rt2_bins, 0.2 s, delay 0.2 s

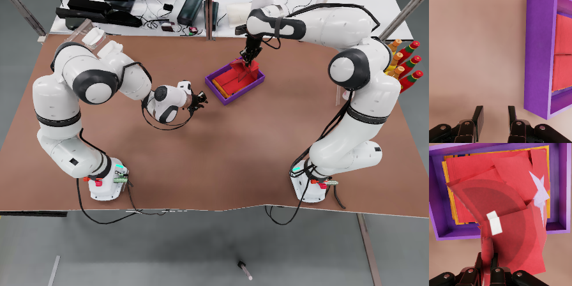R 556 -208 218, -16 6 -99, 51 -85 -13, 12. L 391 34 71, 36 -49 -79, 47 -64 61, 28. Camera -245 -20 1088, 36 -1 -93, 1 -100 1

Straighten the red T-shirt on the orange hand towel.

0 128 128 128 128 128 128 255 128 128 128 128 128 128 173
